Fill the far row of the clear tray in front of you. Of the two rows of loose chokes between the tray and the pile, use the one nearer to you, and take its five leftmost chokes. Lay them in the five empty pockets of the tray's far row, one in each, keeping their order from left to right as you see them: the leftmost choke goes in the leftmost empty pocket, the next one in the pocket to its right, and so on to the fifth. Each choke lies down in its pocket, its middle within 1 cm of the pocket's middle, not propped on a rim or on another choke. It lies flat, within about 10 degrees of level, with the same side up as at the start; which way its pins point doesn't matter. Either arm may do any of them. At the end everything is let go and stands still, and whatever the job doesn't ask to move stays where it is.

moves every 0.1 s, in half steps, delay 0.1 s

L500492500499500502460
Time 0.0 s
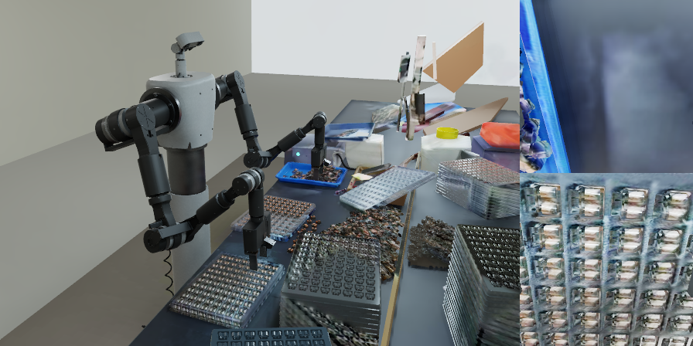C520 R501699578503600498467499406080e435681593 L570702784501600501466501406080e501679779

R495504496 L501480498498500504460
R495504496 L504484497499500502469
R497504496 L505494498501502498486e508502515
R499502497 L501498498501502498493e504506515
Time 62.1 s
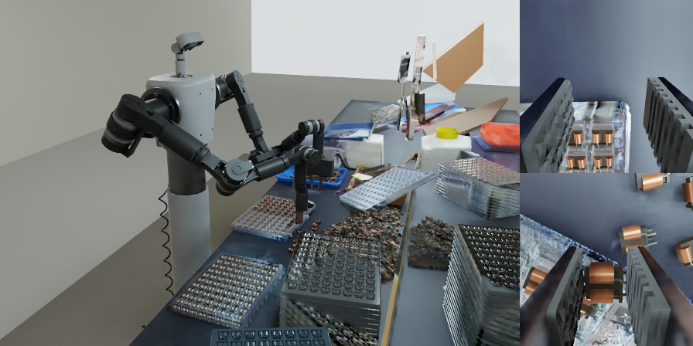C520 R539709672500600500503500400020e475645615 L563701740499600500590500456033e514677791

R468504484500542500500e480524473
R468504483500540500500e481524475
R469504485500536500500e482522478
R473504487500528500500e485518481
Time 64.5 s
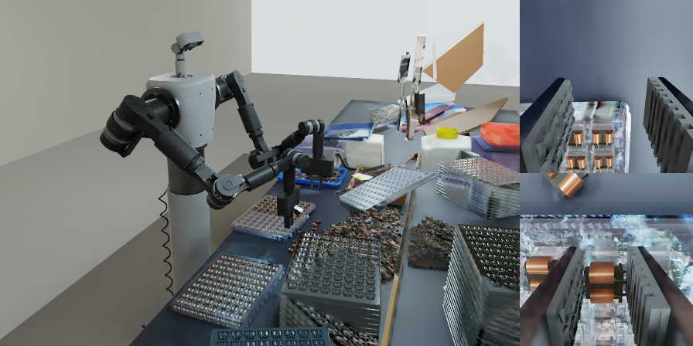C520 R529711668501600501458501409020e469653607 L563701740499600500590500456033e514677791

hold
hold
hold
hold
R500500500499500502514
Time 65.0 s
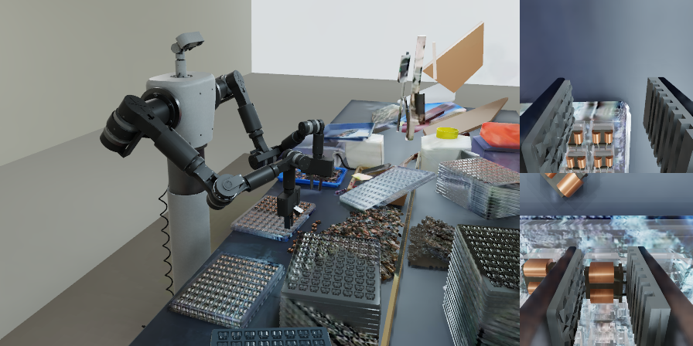C520 R529712668501600501458501409020e468654607 L563701740499600500590500456033e514677791

R500498500499500502514
R504490502499500502505
R506484501
R513488502500492500500
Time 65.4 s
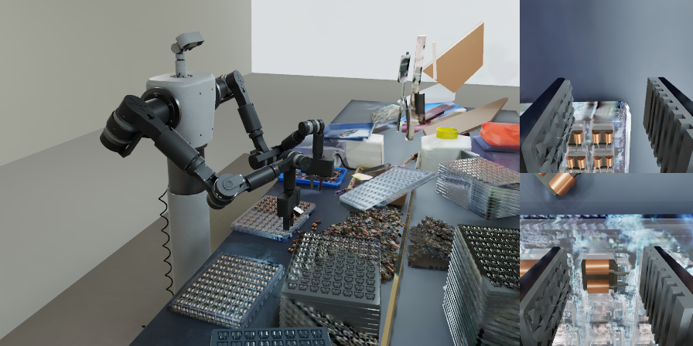C520 R529712667500600500458499409033e469653608 L563701740499600500590500456033e514677791

R520494501500484500500
R521498501498478499500
R521498501498472499500
R521498501500470500500
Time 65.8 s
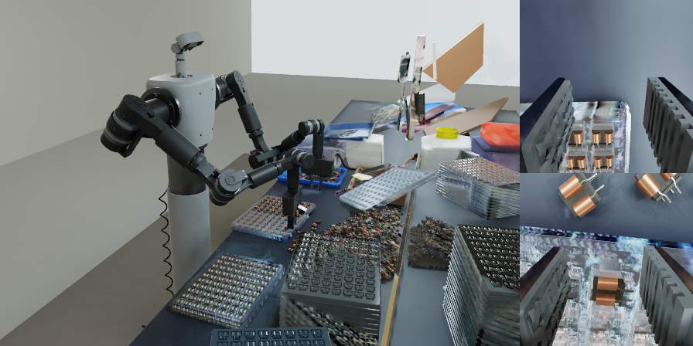C520 R533711667500600499472500404033e471650609 L563701740499600500590500456033e514677791

R521498501500470500500
R521498501499470502500
R521498501499472502500
R513496502500484500500
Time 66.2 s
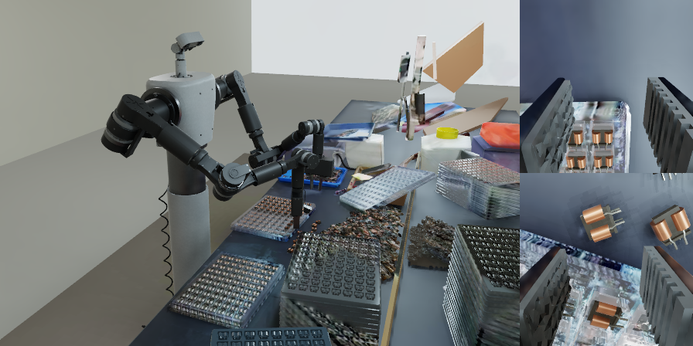C520 R538711668500600500495500400033e474646611 L563701740499600500590500456033e514677791

R512498499500486500500
R513500500500480500500
R513498500500482500500
R511502501499482502500
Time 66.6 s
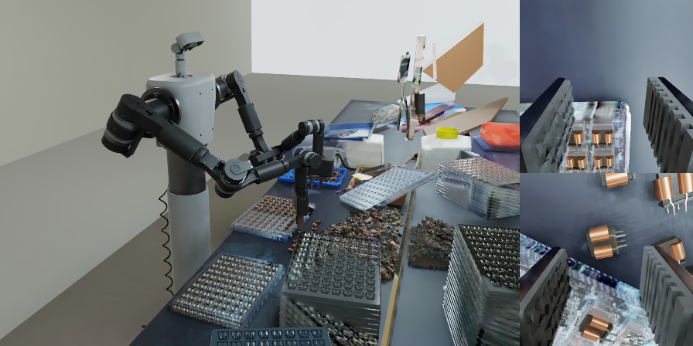C520 R541711668501600500511500401033e475644612 L563701740499600500590500456033e514677791

R508504502499482502500
R508504502500484500500
R506504501500488500500
R504506500500494500500
